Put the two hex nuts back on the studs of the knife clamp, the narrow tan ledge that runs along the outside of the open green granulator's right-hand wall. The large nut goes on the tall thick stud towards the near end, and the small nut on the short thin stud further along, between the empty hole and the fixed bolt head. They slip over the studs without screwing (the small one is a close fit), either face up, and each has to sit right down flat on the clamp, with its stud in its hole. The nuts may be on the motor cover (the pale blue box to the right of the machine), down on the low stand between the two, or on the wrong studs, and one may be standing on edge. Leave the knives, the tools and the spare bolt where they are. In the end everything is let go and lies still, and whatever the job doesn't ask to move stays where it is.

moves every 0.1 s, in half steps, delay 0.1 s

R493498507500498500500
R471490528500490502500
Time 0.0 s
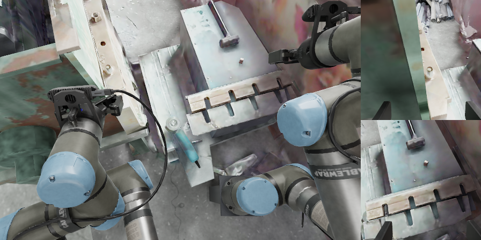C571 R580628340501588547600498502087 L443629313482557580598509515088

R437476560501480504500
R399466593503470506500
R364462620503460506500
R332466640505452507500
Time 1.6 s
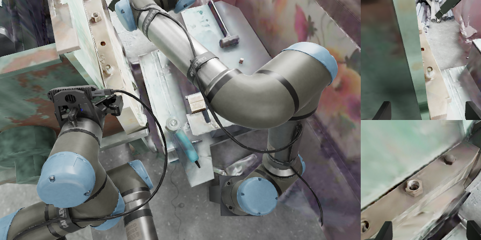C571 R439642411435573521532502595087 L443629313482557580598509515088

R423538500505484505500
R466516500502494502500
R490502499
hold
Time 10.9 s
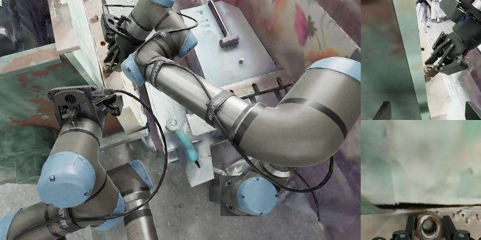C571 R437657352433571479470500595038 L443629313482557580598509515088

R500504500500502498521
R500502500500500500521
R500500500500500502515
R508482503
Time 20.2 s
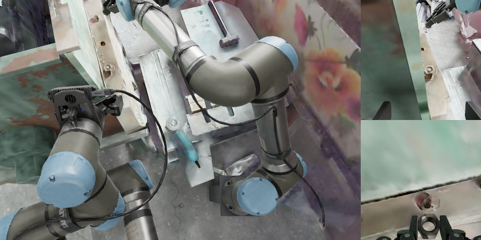C571 R430651413424565492491501600030 L443629313482557580598509515088

hold
hold
R473504497
R427514495
R408518493
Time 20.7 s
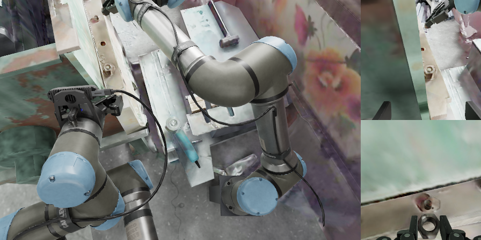C571 R427651413424565492491501600030 L443629313482557580598509515088

R439516496
R482508500
R500504502
R500504502
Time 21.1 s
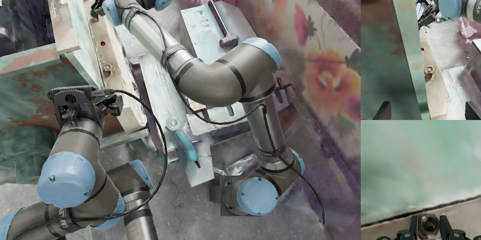C571 R417653412424565492491501600030 L443629313482557580598509515088

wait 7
R500498500
R502498500
R502500500
R502502498
R500502498
R500502498
R500500500
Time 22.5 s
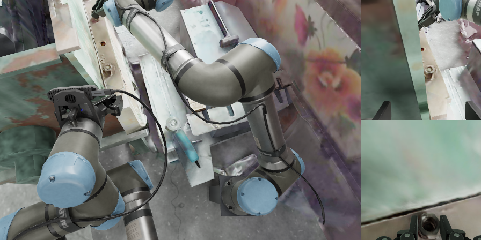C571 R418655412425565492491501600030 L443629313482557580598509515088

hold
R500502500
hold
R500504498
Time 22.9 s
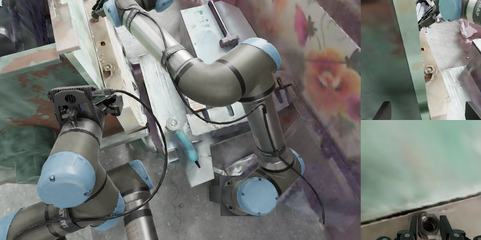C571 R418655412424565492491501600030 L443629313482557580598509515088

hold
R500504500
R500502500
R500504500
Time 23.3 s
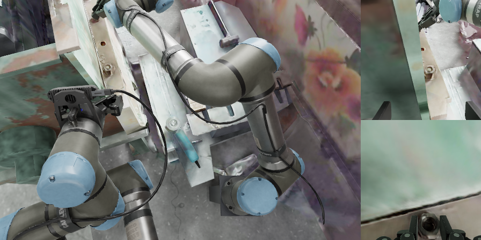C571 R418656412424565492491501600030 L443629313482557580598509515088

R500506500
R500508500
R500508500
R500508500
R500506500
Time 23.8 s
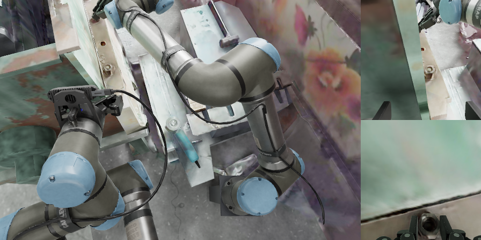C571 R418657412424565492491501600030 L443629313482557580598509515088

R500506500
R500506500
R500508500
R500508500
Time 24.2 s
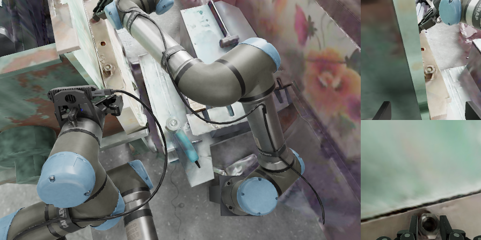C571 R418657412424565492491501600030 L443629313482557580598509515088

R500506500
R500506500
R500508500
R500510500
R500512500
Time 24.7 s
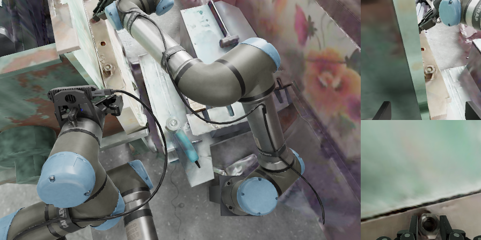C571 R417658412424565493491500600030 L443629313482557580598509515088

R502514500
R500500500
R500500500500500500490
hold
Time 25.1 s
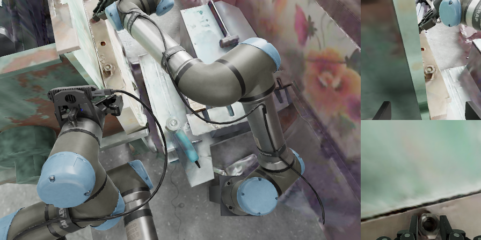C571 R417658412424565492491500600030 L443629313482557580598509515088

hold
hold
hold
R500500500500500500521
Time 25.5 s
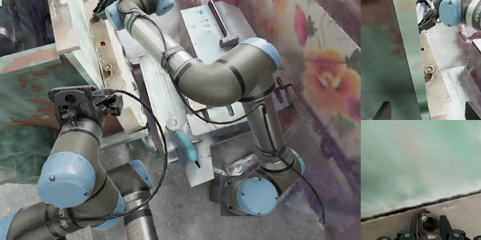C571 R417658412424564493490500600030 L443629313482557580598509515088

R500500500500500500521
R500500500500500500521
R500500500500500500514
R512482500
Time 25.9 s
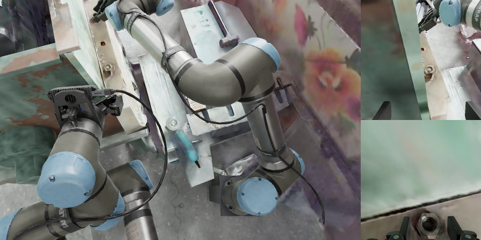C571 R417658412424564493490500600049 L443629313482557580598509515088

R525466503
R543438505
R551422506
R559412505
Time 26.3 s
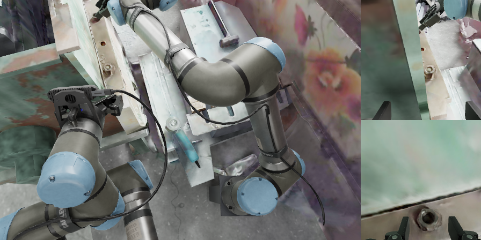C571 R422652413424565492491501600051 L443629313482557580598509515088

R559410505
R539440503
R516470502
R500496500
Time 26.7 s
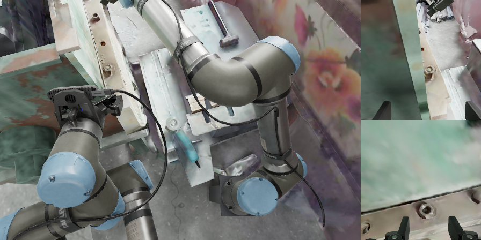C571 R431639414424565492491500600051 L443629313482557580598509515088

R500496500
hold
hold
hold
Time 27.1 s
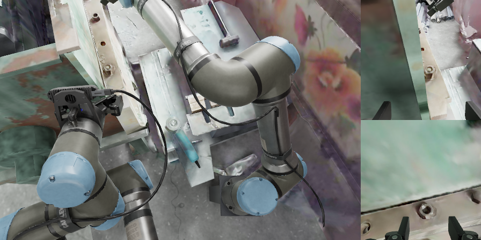C571 R431639414424565492490500600051 L443629313482557580598509515088

hold
hold
hold
hold
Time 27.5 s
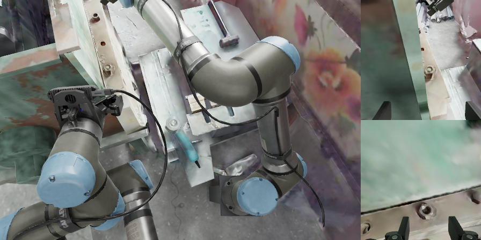C571 R431639414424564492490500600051 L443629313482557580598509515088

hold
hold
hold
hold
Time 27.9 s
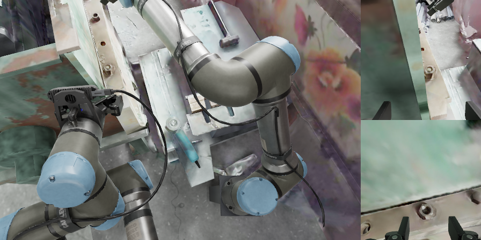C571 R431639414424564493490500600051 L443629313482557580598509515088

done
